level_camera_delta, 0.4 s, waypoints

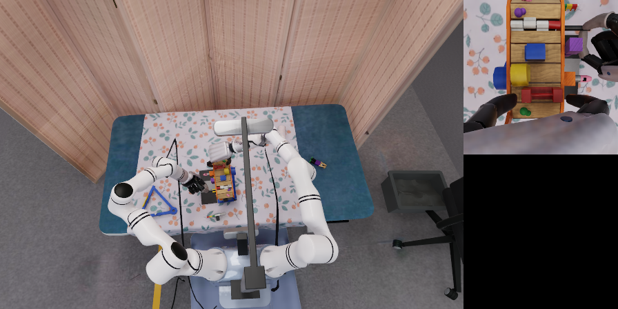R -76 1140 542, 1 98 -19, -99 -2 -14, 61, tips -10 88 132, -21 137 151, -26 82 95, -39 82 75, -56 86 66. L -133 1209 435, 91 25 -33, -5 86 51, 7, tips 12 97 107, 37 114 136, 39 81 90, 54 82 79, 65 87 60. Camera 1359, -2 89 46, 100 2 0

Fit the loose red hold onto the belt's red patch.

R500470506500500500507t500500500i500499500 L500500500500500500493i500499500r500500500
